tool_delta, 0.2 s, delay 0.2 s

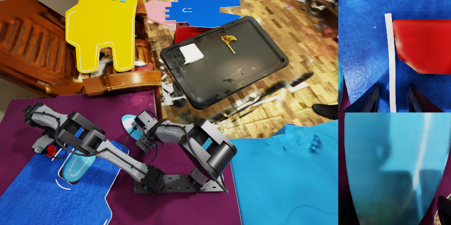R -111 821 312, -29 93 23, 61 -1 79, 98. L -520 813 275, -13 96 -26, -88 1 47, 33. Camera 838, -2 88 48, 100 2 0

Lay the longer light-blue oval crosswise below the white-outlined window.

R514502465500501500501 L507504454499500502501
